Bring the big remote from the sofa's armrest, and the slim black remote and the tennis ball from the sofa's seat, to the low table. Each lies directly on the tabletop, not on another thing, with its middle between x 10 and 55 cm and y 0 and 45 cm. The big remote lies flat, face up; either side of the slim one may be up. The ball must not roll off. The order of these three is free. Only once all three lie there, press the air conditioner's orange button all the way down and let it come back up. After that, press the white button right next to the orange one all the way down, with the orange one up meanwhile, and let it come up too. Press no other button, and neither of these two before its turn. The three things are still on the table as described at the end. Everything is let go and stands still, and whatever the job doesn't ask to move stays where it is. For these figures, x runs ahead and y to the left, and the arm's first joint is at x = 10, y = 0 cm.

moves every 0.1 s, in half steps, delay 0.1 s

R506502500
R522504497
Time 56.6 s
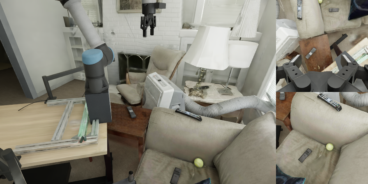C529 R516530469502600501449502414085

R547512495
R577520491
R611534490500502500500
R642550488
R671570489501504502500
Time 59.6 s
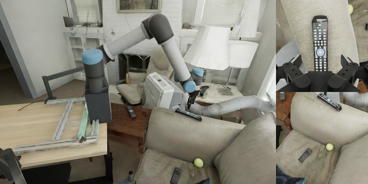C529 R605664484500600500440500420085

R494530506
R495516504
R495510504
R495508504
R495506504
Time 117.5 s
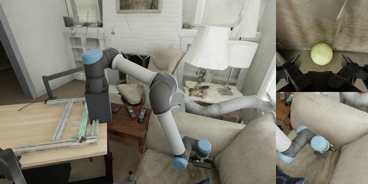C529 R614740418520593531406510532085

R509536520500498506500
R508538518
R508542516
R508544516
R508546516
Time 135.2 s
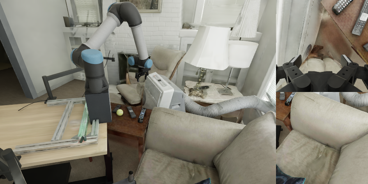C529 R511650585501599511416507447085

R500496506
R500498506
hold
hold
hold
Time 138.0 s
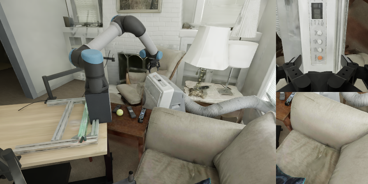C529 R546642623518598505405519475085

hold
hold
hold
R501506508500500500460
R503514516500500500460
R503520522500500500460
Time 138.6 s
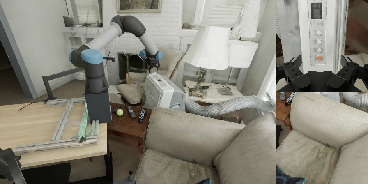C529 R546642624518598505405519475085

R505524526
R505524526500500500460
R504522524500500500460
R504520524500500500460
R503516520500500500460
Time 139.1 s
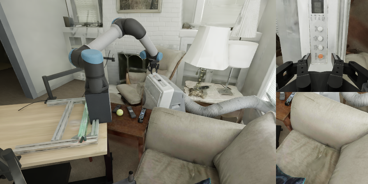C529 R547646627518598505405519475038

R503516516500500500462
R502518512500500500475
R501518510500500500490
R501518508500500500495
R500516506
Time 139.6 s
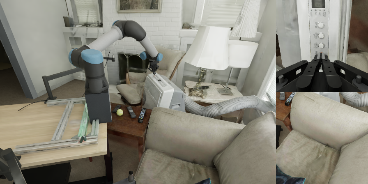C529 R547648629518598505405519475002

R502514506
R502512506
R502512506
R502510506
R501510504
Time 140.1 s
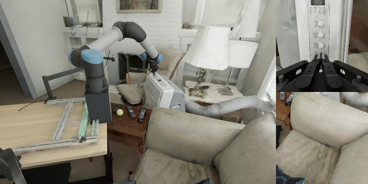C529 R547650630518598505405518475001

R501508504
R501506504
R501506504
R501506504
R501506502
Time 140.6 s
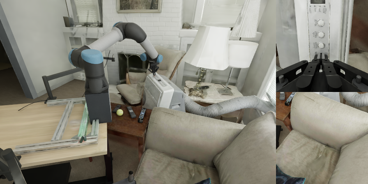C529 R548652630518598505405518475001

R501506502
R500506500
R501506502
R501506502
R501504502
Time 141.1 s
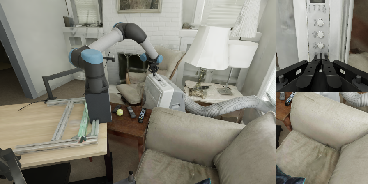C529 R548653630518598504405518475001

R501504502
R500504500
R500506500
R500506500
R498506501
R498506501
R498506501
R498506501
R498506501
R497506499
R497506499
R497506499
R497506499
R497506499
R497506499
R497506499
R497496499
R497488499
R499486492
R501484485
R502482480
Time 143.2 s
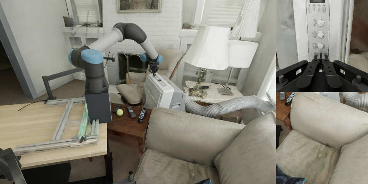C529 R547653630518598504405519474001

R505482477
R504484482
R507486483
R508488485
R508490487
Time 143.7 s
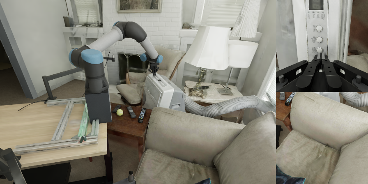C529 R548652627518598504405518474001

R508490487
R508490487
R509490489
R507490489
R506490492
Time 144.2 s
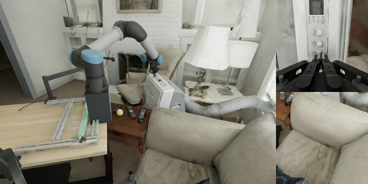C529 R548652625518598504405518474001

R505492496
R506494500
R505494503
R505496503
R505498503
R505500503
R504502501
R503504501
R502504499
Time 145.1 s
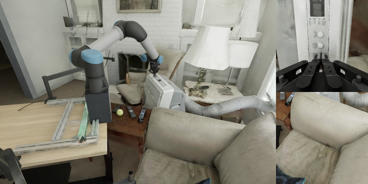C529 R549652624518598504405518474001

R502504499
R502504499
R502504499
R502506499
R502506499
R502504499
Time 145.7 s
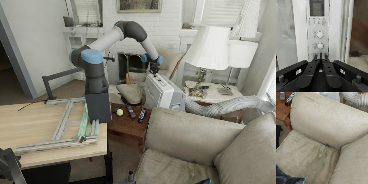C529 R549653624518598504405519474001

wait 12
R500492500
R497480499
R496468499
R496464499
R496456499500500500540
R494452500500500500540
R492446501502500499540
R491444499502500499540
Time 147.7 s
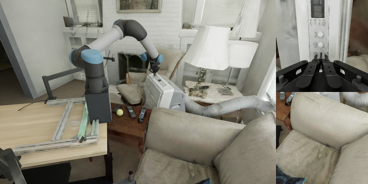C529 R549649624518598504405518474006

R489442499502500499540
R489440499500500500540
R490450501500500500540
R492460501500500500540
R494472502500500500538
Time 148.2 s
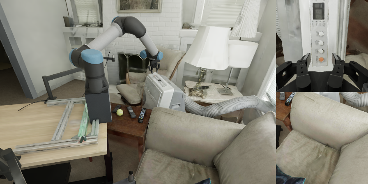C529 R548643623518598505405519475054

R496480501500500500525
R496484501500500500510
R496486501
R498488501
R498492501
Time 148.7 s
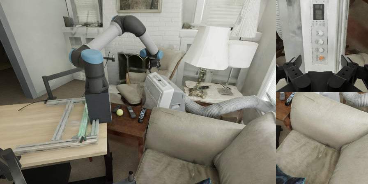C529 R547641623518598505405518475085

R500496500
hold
hold
hold
hold
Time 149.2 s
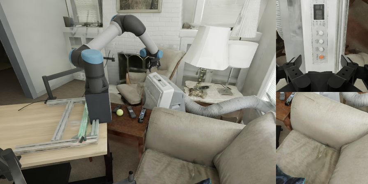C529 R547639624518598505405519475085

hold
hold
hold
hold
hold
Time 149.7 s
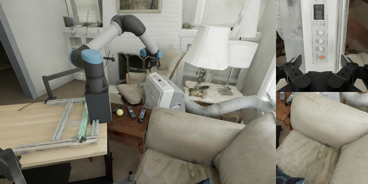C529 R547639624518598505405519475085

hold
hold
hold
hold
hold
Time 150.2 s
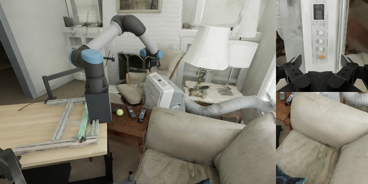C529 R547640624518598505405519475085

done
